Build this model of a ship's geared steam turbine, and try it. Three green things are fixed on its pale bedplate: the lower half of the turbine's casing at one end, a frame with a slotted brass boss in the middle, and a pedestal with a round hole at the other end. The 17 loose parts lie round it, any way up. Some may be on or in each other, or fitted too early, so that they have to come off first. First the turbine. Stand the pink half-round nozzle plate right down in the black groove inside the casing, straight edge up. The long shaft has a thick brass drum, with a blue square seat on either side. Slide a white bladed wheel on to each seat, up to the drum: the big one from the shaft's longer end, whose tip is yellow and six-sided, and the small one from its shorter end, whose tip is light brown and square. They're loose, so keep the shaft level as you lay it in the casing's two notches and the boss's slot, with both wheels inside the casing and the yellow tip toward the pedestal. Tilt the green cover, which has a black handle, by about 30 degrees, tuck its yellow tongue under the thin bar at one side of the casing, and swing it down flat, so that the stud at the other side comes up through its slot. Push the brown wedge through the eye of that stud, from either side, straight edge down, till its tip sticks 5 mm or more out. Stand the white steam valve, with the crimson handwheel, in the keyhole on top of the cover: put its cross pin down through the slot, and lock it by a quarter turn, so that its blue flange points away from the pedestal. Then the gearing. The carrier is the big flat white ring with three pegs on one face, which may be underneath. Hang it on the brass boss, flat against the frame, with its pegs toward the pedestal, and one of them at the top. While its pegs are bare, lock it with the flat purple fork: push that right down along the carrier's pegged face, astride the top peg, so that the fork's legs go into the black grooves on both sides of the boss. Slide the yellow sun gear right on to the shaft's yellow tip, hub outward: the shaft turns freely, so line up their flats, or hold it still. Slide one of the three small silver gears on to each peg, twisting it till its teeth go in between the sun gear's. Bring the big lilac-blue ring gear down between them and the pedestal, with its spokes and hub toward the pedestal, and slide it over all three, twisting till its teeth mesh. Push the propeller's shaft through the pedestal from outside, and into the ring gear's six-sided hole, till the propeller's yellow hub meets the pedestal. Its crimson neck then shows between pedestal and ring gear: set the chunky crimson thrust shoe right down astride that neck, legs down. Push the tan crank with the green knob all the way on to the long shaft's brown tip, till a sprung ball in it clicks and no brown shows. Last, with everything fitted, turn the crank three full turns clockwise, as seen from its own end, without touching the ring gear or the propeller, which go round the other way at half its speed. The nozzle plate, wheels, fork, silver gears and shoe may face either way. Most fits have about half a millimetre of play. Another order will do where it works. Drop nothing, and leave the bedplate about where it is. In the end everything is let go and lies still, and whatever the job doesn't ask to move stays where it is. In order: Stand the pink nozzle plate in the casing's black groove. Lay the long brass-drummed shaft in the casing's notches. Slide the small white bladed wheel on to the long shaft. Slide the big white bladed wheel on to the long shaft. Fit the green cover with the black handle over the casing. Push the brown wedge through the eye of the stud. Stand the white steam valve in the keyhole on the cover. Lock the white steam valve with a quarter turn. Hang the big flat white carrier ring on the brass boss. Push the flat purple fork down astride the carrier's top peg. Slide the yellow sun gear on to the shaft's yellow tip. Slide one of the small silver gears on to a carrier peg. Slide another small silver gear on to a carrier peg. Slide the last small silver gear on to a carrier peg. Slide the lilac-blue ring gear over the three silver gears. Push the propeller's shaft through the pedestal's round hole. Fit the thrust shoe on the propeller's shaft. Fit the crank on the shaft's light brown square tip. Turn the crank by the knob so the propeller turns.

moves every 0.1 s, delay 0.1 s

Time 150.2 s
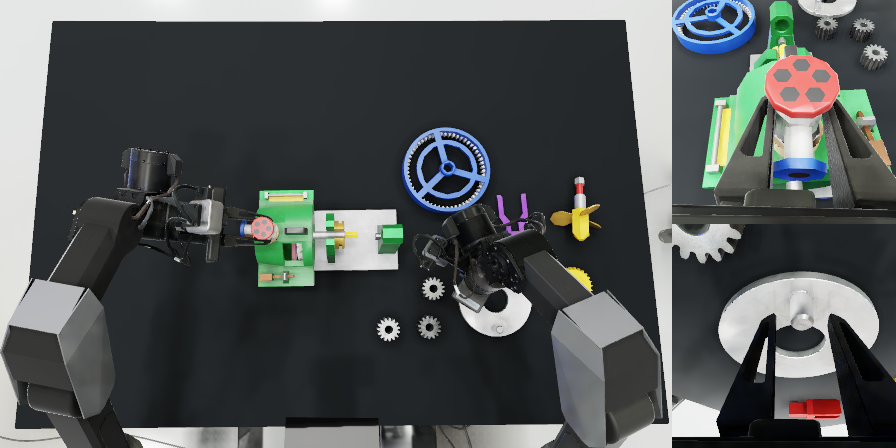C582 R563705253514599491555500583030 L475669272594533494494501400025

R502508499
R502506499
R502506499
R502507499
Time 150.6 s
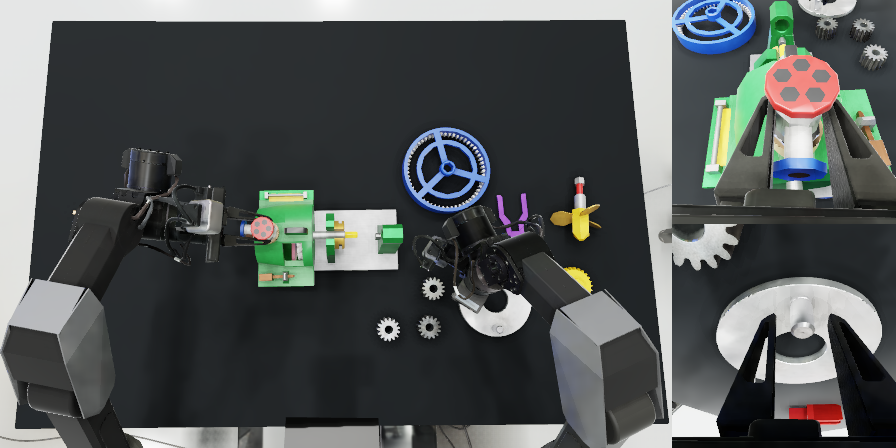C582 R563707252513599491555500583030 L475669272594533494494501400025

R503508498
R503509498
R502506498
R502503499
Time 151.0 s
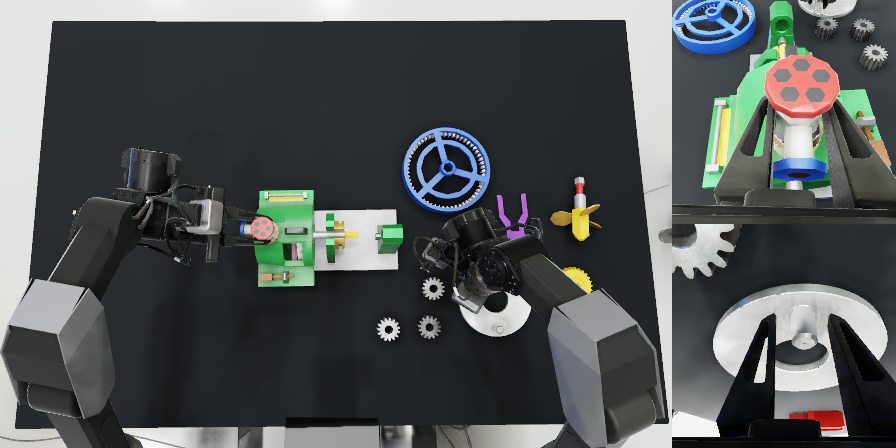C582 R563710252513599492555500583030 L475669272594533494494501400025

R501502500
hold
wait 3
R501500500499500500471
R501500500499500500471
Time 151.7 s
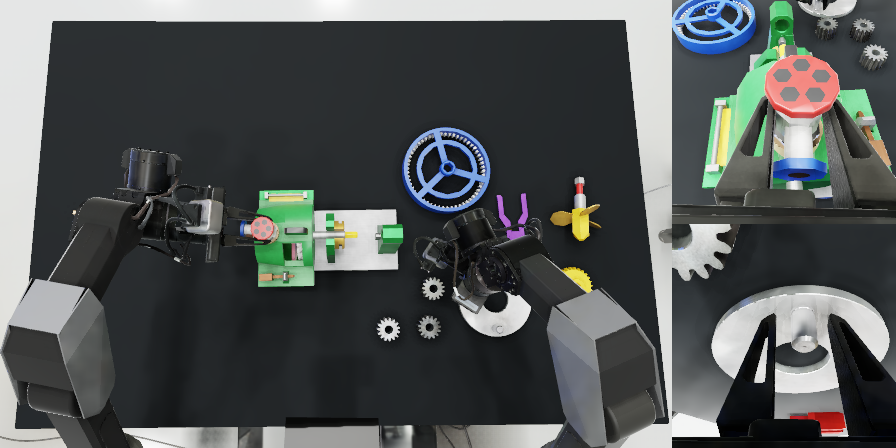C582 R564710252513599491556500583030 L475669272594533494494501400025

R500500500500500500483
R500500500500500500487
R500500500500500500487
R500500500500500500487
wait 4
R499487501 L500501500500500500522
R498474501501501501490 L500501500500500500522
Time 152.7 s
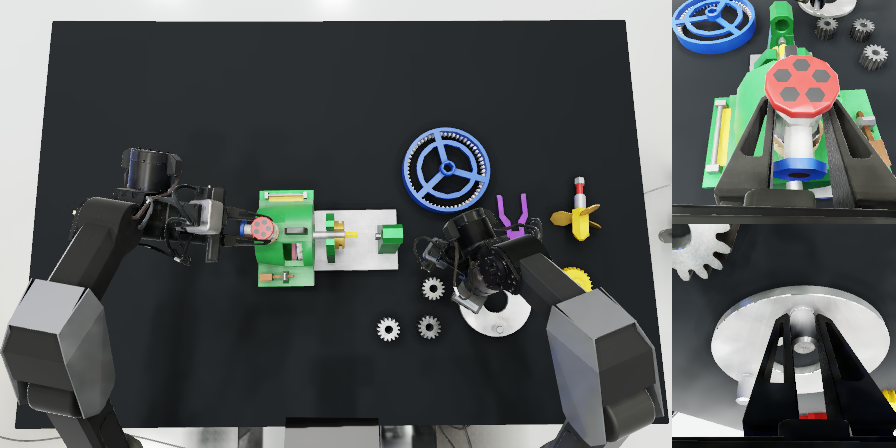C582 R564710252513599490556501583014 L475669272594533494494501400027

R495463503503499507490 L500501499499500500518
R493456506506497513490 L500502499
R496467506506497510490
R494469507506497510490 L500489499
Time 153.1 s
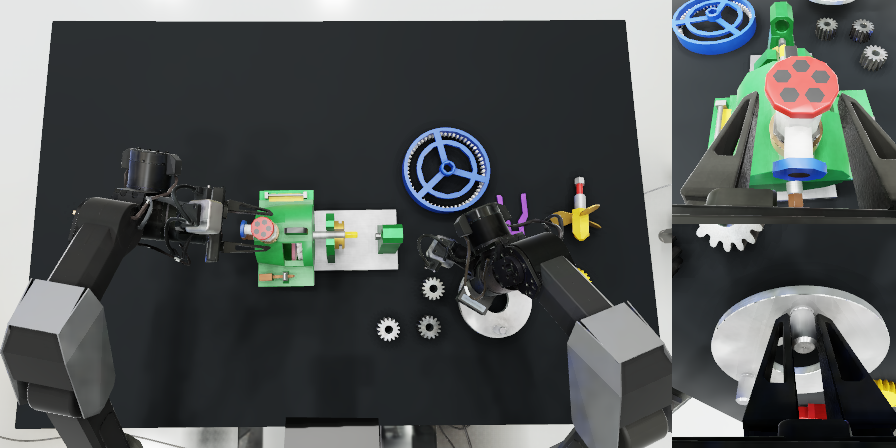C582 R561701252504600491554506584014 L475668272594533494494501400046

R488467507505496514490 L501476499
R482461510507496518490 L501461500
R482459512509496518490 L501452500
R481461512508496518490 L496459498500493502500
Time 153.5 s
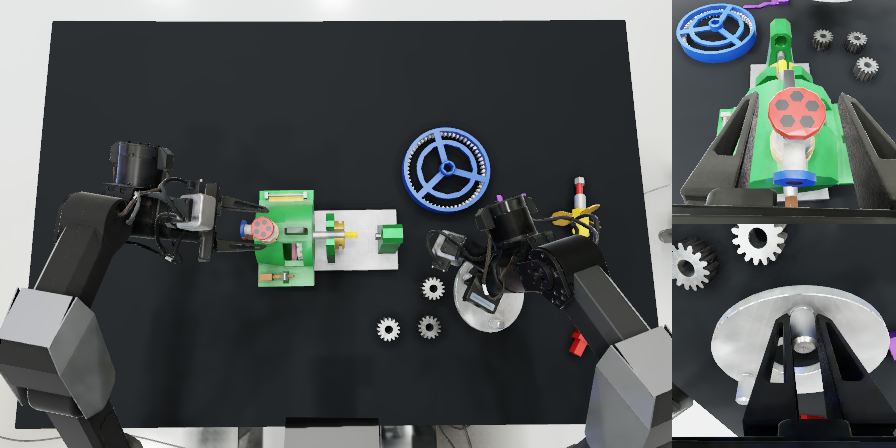C582 R555689255483598497546511588014 L474658272594533494494499400046

R480463512508496517490 L490471497499485504500
R479465513508495517490 L481485490499482505500
R478465513507495518490 L475483485501481504500
R477467513507496518490 L471492483500480505500
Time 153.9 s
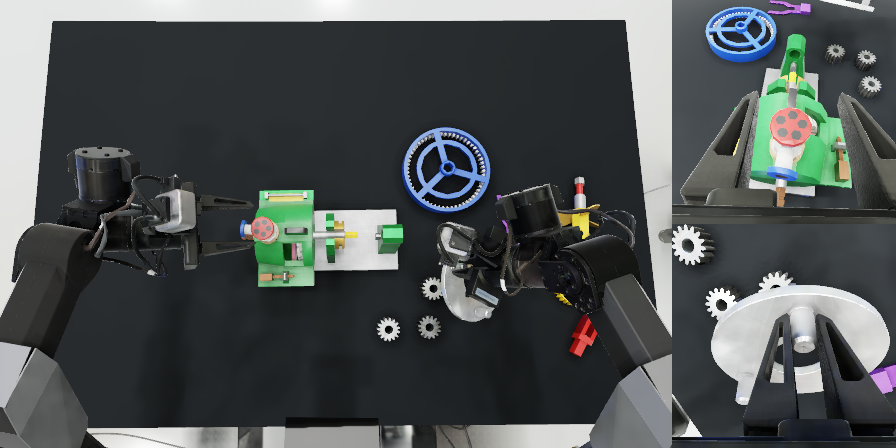C582 R547676259459591502537514592014 L470649272593536511513495401046

R477470513507496518490 L469497483499481505500
R477471513507495518490 L468501482499481505500
R477470514508495518490 L467504484499480505500
R477472513508495518490 L467507483498480505500
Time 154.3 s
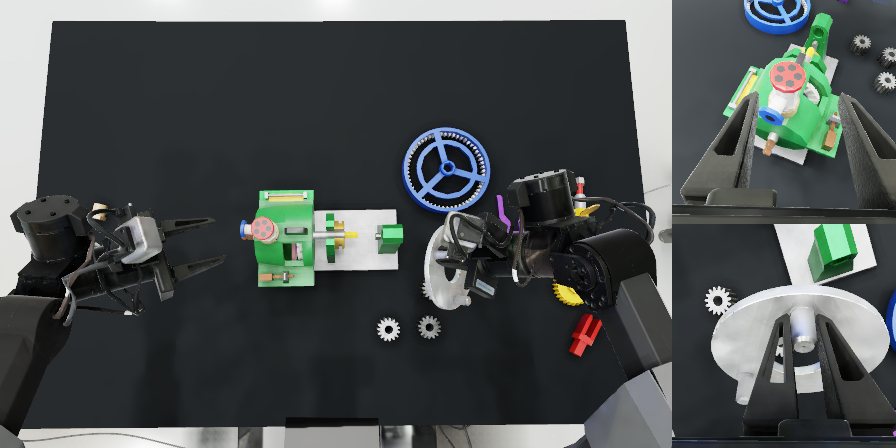C582 R537666263438578504527516595014 L459650267585542533539493408046

R476473512508495519490 L466508483498480505500
R475474511508495519490 L466510483498480505500
R475474510508494519490 L466511483499480505500
R476477510507494519490 L466512483498479505500
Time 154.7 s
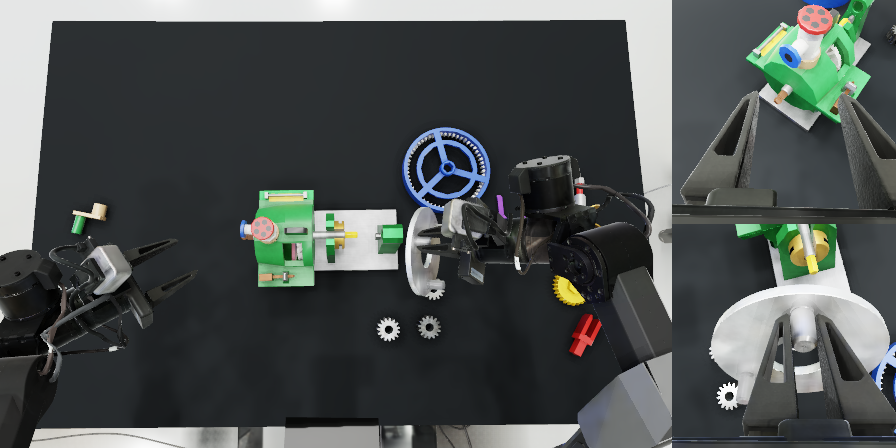C582 R530659267422563505519514597014 L448653262574547549559492420046

R477479510506495519490 L466513484498479505500
R478483508507494519490 L467513484498480505500
R479486506507494520490 L466514484497480505500
R482494505507494519490 L467514485497479505500
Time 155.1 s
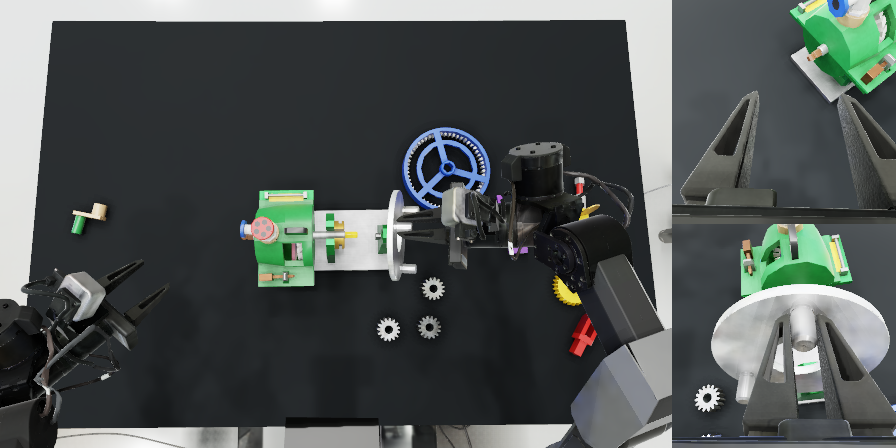C582 R521653272409542504509510599014 L435658256556552565578493438046

R485500504507494519490 L467514486497479506500
R491514502505496513490 L473513487498482505500
R496527500504498507490 L476511488498483504500
R498525498502498504490 L482509490498486503500
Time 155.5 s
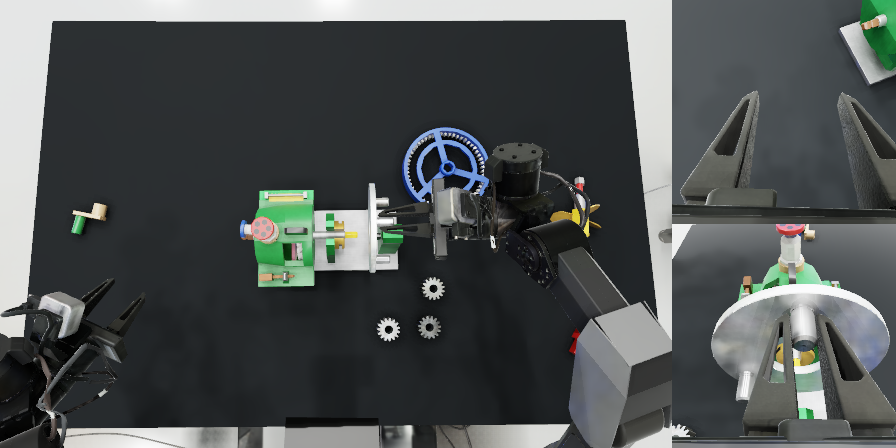C582 R515658274402519499500504600014 L422664250532558575593495463046

R499523498502499503490 L486507492498487504500
R498520499503499503490 L489506494498487504500
R498519498502499502490 L493504495499489502500
R499508499 L498502497500495501500
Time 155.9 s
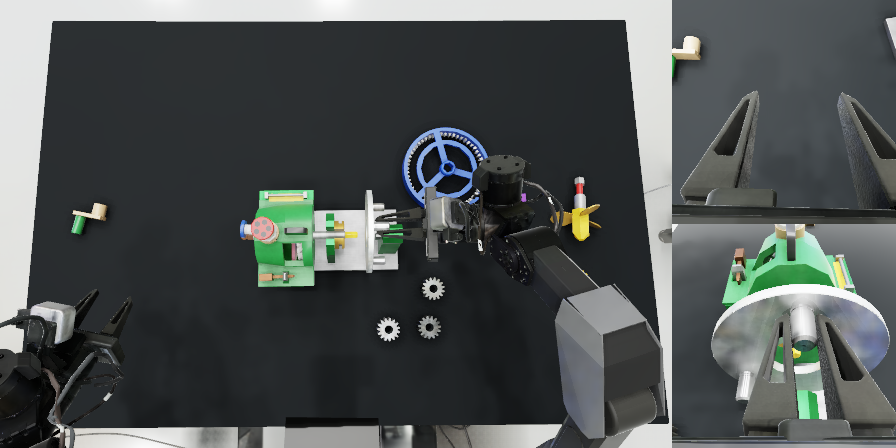C582 R515670274402518500500504600014 L416667248515562577598499482046

R494502498502499502490 L500501498
R491499499503499503490
R489500497502498502490
R490499497502498502490
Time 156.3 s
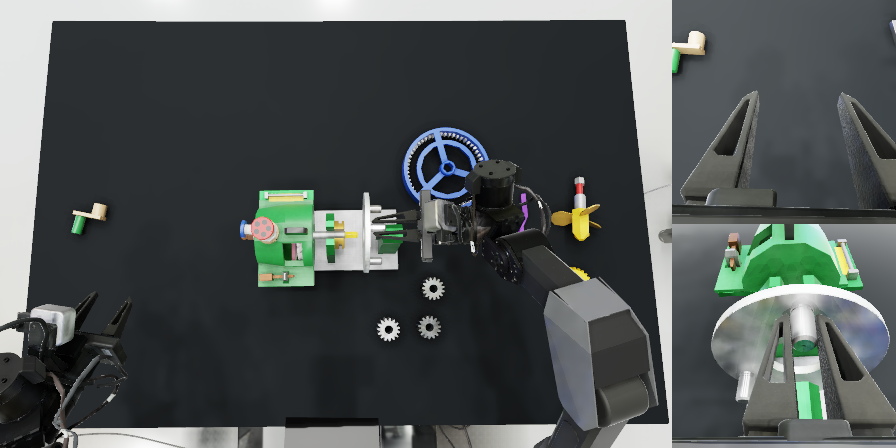C582 R514675274402518500501504600014 L416667248513562578599499484046

R490495498502499502490
R490493498503499502490
R490492497503498503490
R491492498502498503490
